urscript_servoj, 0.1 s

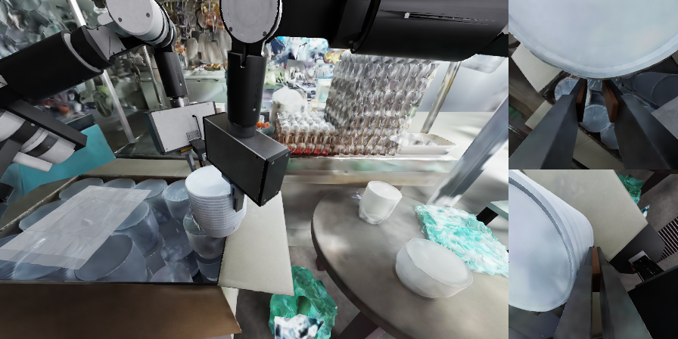R joints 45 106 -4 -65 130 87 127, 379 31 197, 11 10 -99, -71 -68 -15, 0. L joints -30 88 -12 -73 -125 105 55, 488 135 197, -11 -11 -99, -69 72 0, 17. Torso joints 372. Base. Camera 128 -2 450, 83 0 -55, 0 -100 0
servoj([0.7870, 1.8475, -0.0621, -1.1349, 2.2764, 1.5224, 2.2235]) # right
rq_move(255) # right
servoj([-0.5318, 1.5314, -0.2084, -1.2747, -2.1777, 1.8299, 0.9628]) # left
rq_move(197) # left
set_torso([0.372])
set_base([0.000, 0.000, 0.0000])

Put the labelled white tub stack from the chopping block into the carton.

rq_move(201) # left
set_base([0.001, 0.009, 0.0000])
